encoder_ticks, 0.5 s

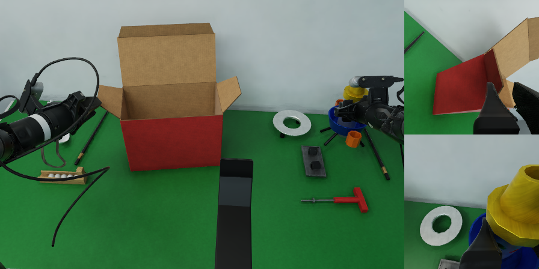R joints -9 116 -73 -63 -17 55, 552 -340 130, 86 11 -50, 13 -99 0, 47. L joints 20 89 -44 74 -48 -111, 418 282 219, 84 -46 -29, -2 -56 83, 29. Camera -196 11 752, 71 3 -70, 5 -100 0
1947,3371,1218,1331,1857,2670,47,2279,3062,1543,2889,1499,780,29

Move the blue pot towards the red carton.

1953,3197,1301,1143,1816,2840,1,2279,3062,1544,2889,1499,780,30
